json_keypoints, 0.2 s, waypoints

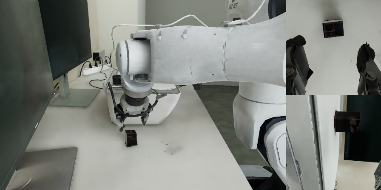R 313 -162 157, 95 30 -12, 11 3 99, 120. L 445 174 96, 14 -42 -90, -95 -32 0, 63. Camera 384 705 393, 5 -93 -36, -100 -6 1
{"right": {"points": [199.5, -197.6, 171.2, 305.2, -163.8, 87.5, 321.1, -159.7, 226.7]}, "left": {"points": [428.4, 223.9, 203.5, 405.8, 160.8, 95.6, 484.2, 187.0, 95.6]}}

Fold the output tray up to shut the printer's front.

{"right": {"points": [186.5, -209.0, 175.1, 292.0, -174.3, 91.7, 307.8, -170.2, 230.7]}, "left": {"points": [428.9, 216.4, 181.8, 408.9, 152.3, 74.0, 486.6, 182.1, 73.9]}}
